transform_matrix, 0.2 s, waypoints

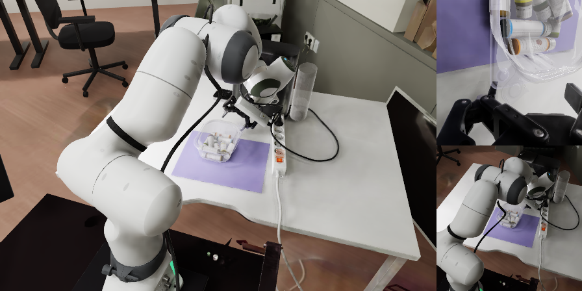R 667 -28 53, -1 53 -85, -1 84 53, 88. Camera -290 -283 825, 71 23 -67, 31 -95 0
matrix: -1.000 -0.009 -0.011 0.667 -0.013 0.845 0.535 -0.028 0.004 0.535 -0.845 0.053; gripper: 0.088

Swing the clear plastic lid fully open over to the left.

matrix: -1.000 -0.009 -0.012 0.665 -0.014 0.848 0.530 -0.029 0.005 0.530 -0.848 0.055
